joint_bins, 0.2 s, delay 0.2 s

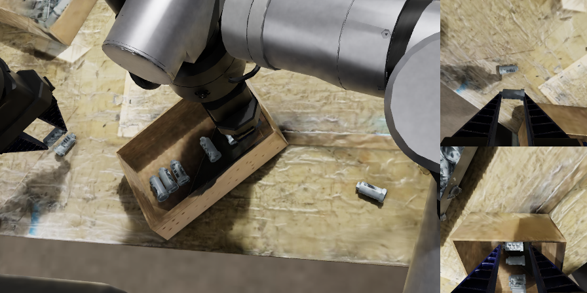R joints -112 -40 88 -87 -110 77 33, 365 -17 42, 0 -1 -100, -80 -60 1, 45. L joints 57 138 69 -111 116 73 -3, 333 237 75, -1 1 -100, 72 -69 -1, 35. Camera 157 -195 714, 24 27 -93, 7 -96 -26

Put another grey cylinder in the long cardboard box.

128 108 125 107 126 131 116 110 128 146 139 124 126 126 170 0
